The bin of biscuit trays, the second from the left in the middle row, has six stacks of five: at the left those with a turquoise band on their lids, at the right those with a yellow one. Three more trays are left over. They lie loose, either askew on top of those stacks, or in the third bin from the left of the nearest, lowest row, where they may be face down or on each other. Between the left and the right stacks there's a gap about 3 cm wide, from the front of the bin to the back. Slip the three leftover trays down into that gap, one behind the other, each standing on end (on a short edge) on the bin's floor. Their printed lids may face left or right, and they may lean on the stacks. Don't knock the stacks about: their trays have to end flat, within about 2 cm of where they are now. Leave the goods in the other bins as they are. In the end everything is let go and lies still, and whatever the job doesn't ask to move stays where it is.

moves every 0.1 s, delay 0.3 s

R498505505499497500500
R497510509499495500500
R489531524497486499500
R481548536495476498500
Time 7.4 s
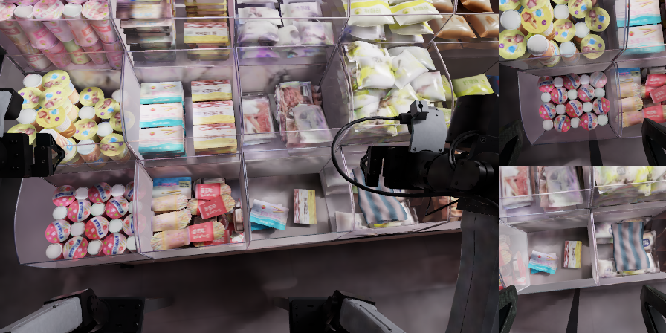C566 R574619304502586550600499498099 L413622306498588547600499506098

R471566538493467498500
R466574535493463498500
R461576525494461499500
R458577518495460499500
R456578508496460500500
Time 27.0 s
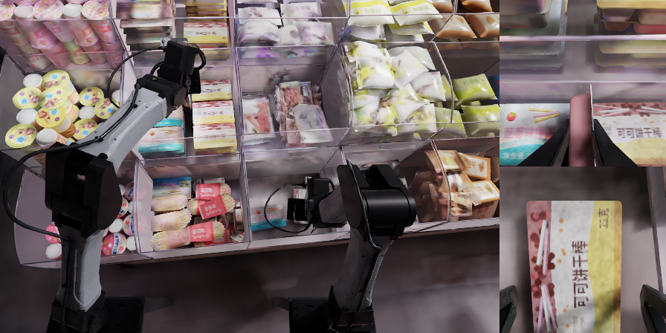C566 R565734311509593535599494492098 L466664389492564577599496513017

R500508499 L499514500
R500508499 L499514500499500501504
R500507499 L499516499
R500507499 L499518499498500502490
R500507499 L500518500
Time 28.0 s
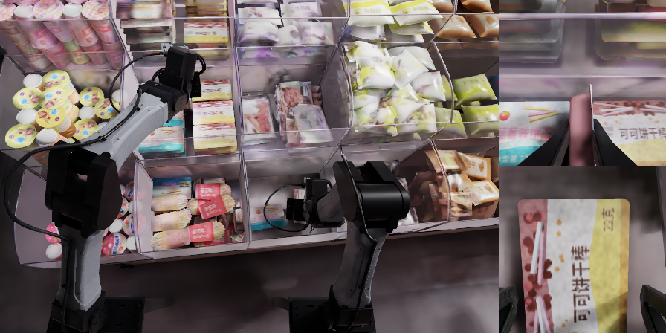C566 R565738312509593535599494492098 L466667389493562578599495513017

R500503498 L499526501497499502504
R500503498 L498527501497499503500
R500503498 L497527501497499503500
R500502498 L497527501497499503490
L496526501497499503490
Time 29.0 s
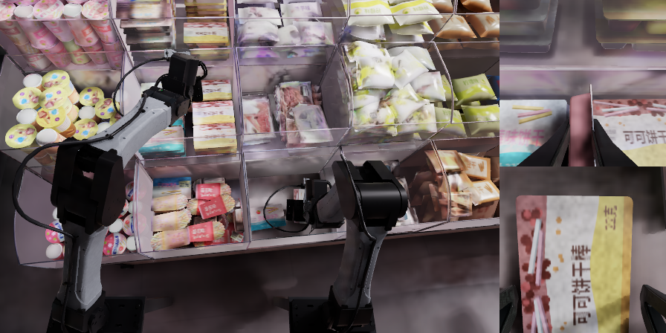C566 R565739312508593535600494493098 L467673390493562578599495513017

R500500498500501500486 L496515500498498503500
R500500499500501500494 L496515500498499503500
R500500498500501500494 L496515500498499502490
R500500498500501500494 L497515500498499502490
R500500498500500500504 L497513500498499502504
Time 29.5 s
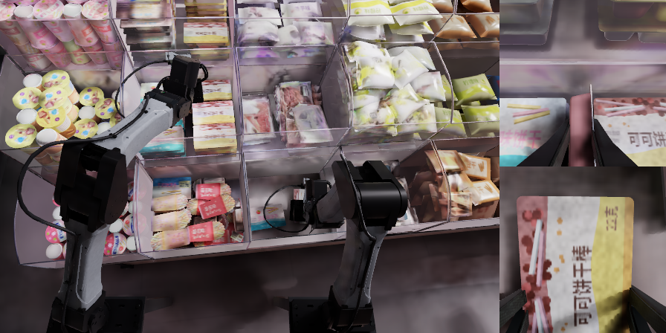C566 R565739312508593535600494493075 L466675391492562578599496514017

R500500498 L498508500
R500500498 L499502500
L500498501501500500490
L500498501
L500498500501500500504
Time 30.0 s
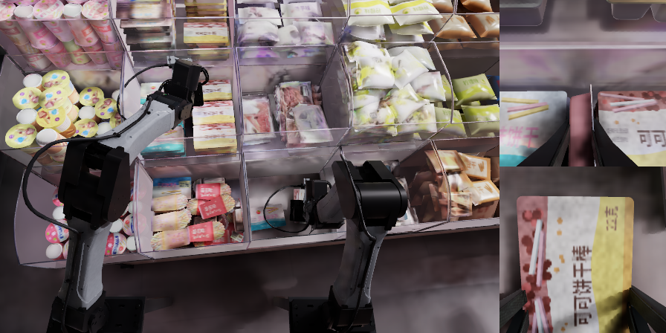C566 R565739312508593535600494493074 L466680391490564576599498515017

hold
hold
L500500499500500500490
hold
L500499500500500500504
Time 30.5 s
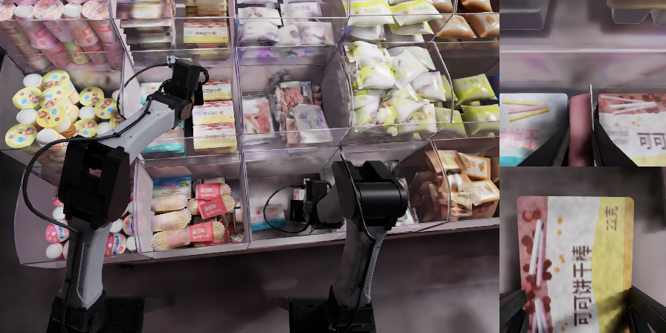C566 R565739312508593536600494493074 L466679391490563577599498515017

hold
hold
R500498500 L500498500500500500527
R500496500 L500498500500500500527
R499487499 L500498500500500500515
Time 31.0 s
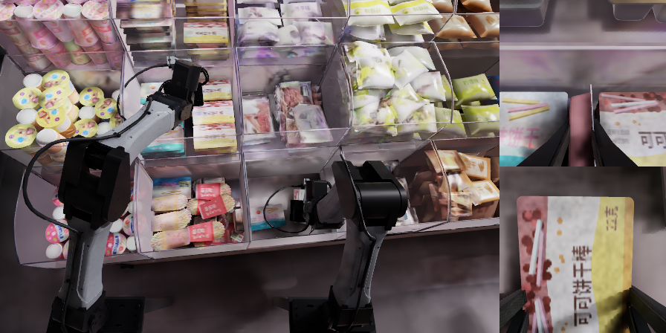C566 R565739312508593536600494493074 L466680391490563577599498515017

R499478498
R487460510504496503500 L500496499
R476445526508493506500 L500495499
R462432529510489510500 L500487496
R452425527509485513500 L501479494
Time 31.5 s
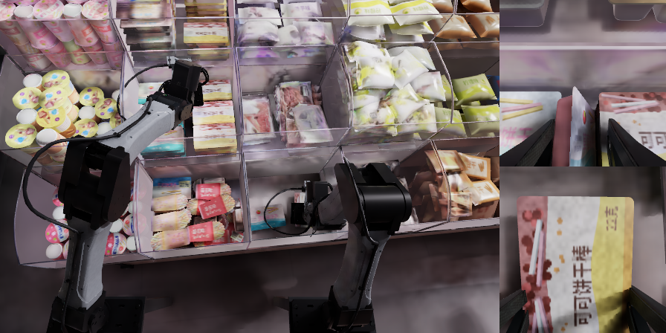C566 R565736308508595532600493493074 L466680391490563577599498515043

R445421523510483516500 L501470495
R441419521512481518500 L502459496503500499500
R437421516514477519500 L501451500505500498500
R434423512514474519500 L501444504507501497500
R432427509516470518500 L500437506508502496525
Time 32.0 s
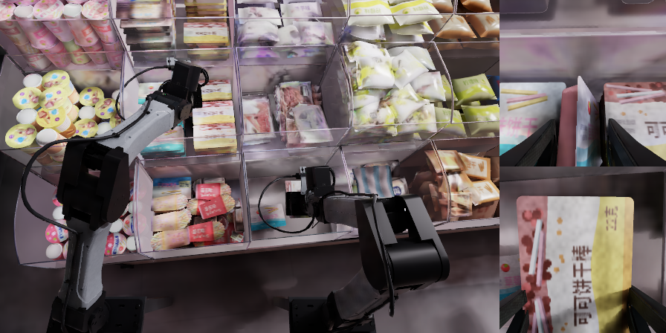C566 R552711312492593535600506506074 L465680388488567573599501515043

R430430508517467517500 L498433506508503496525
R426435504519464516500 L498421496504510495511
R423437500521461515500 L496411487500516495500
R421437501525460514500 L497405470496526493500
R420432506530461514500 L501402456494533490500
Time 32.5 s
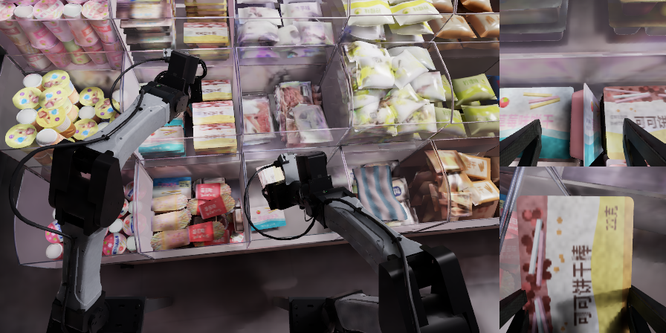C566 R528687313461583541589523539074 L464671386489568572599502513067

R421428513534464514500 L508410442492538487500
R424429515535467513500 L515419435492541484500
R430435515534472511500 L520431429493540482500
R435438513533476510500 L522437426493539480500
R452451508526482508500 L522445427493535479500
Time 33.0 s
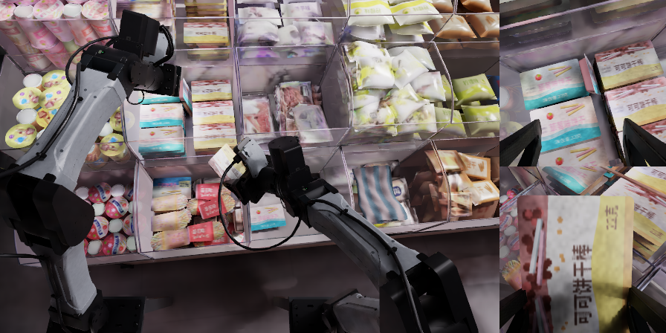C566 R499665316430559540557514581074 L459645367512582555599496485067

R467464504519488506500 L521450431494531478500
R481478501511492503500 L519460449497523481500
R486484501507495502500 L516467467501516484500
R489485501506496502500 L512473484504510488500
R490485501505496502500 L508478491504506491500
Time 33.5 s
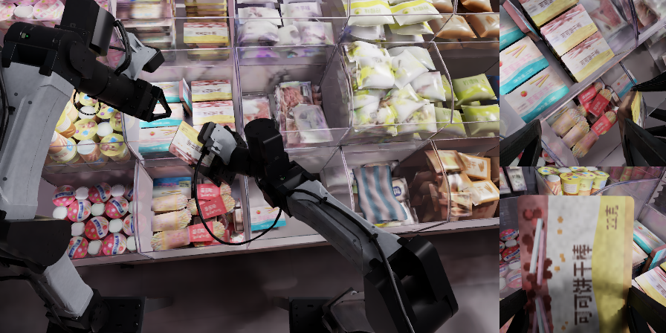C566 R481649322416539538538490592074 L462632338542587526585473455067

R490485501505496502500 L505480494505504493500
R490486501505496502500 L504480495505502494500
R492489500504497501500 L503481496504502494500
R495494499 L503481496504501494500
R498497500 L502484496504501495500
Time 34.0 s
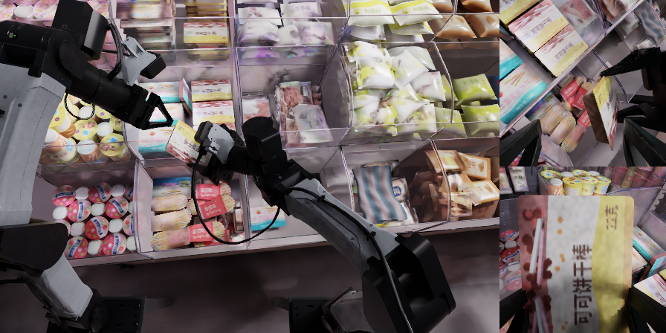C566 R479647322415537537535488593074 L465628330552583517576463446067

L502488497503501497500
L501494499
hold
L500503501
L499503501
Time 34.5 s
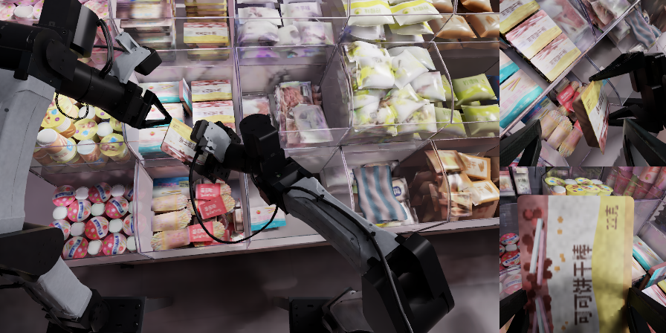C566 R477645322414535536533484593074 L466623329557580519573462443067

L500503501
L500503501
L500503501
L500503501
L500503501
L500503501
L500503501
L499503501
L500503501
L500503501
L500502501
L500502501
L500502501
L502504500498499500500
L504506500497499499500
L504514500489494492495
L504522501481490485495
L505526499473486479493
L507525499471484475500
L517523496477489480493
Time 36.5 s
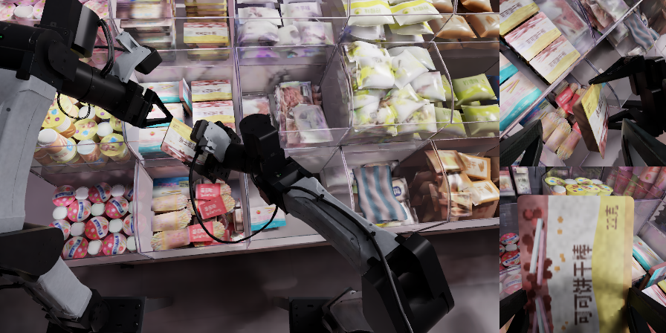C566 R477645322414535536533484593074 L466625330559579518573458446064

L525520492484494486495
L523511491491498491494
L518504489494500494500
L512495490497500496493
L507492491499500497495
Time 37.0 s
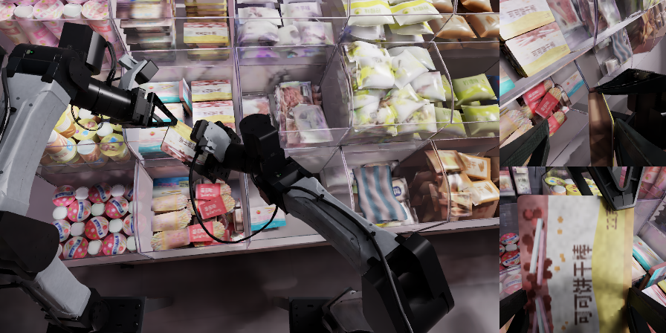C566 R477645322414535536533484593074 L469636331571570509569434472053

L506492492500500497492
L505492492500501497494
L504492492501501497489
L503492493501501498491
L502493494501500499473
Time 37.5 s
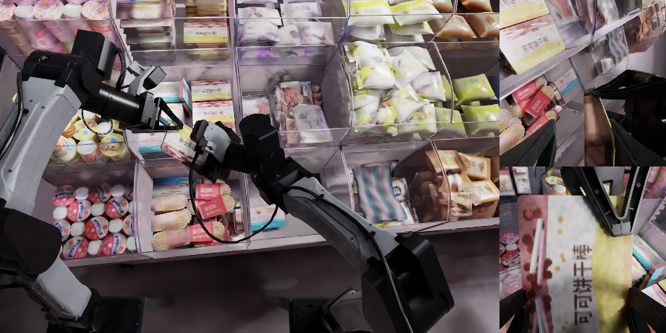C566 R477645322414535536533485593074 L471638330573568507568431475042

L501496496500500499477
L500499498500500500490
L500500499499500500493
R500498501500501501525 L500500499499500500493
R500498500500501501525 L500500499499500500493
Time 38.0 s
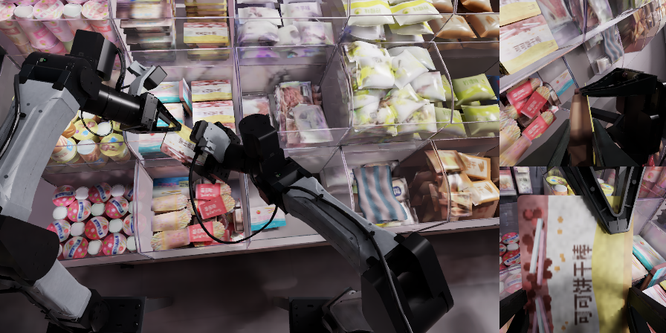C566 R477645321413535536532485593074 L473636329574567507566430473018

R500499500500501500514
hold
R503498498
R506496497
R518490492 L500500503502499503490
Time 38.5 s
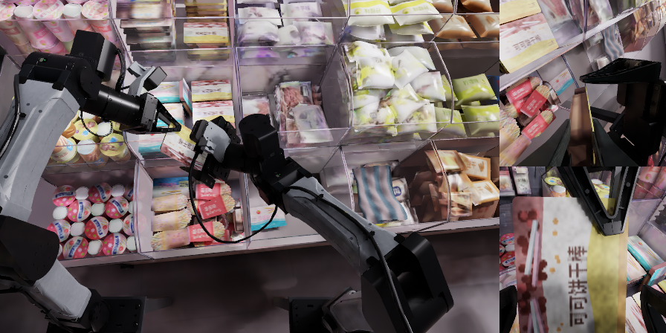C566 R477645322414535537533484593098 L473636328574567507566430474018

R528483487 L499499506503497506490
R542502489500498494500 L494494518509490515490
R549529491498496487500 L491487530516484524504
R552559493497494480500 L486475542521475529500
R552571494497493478500 L481467550525469530490
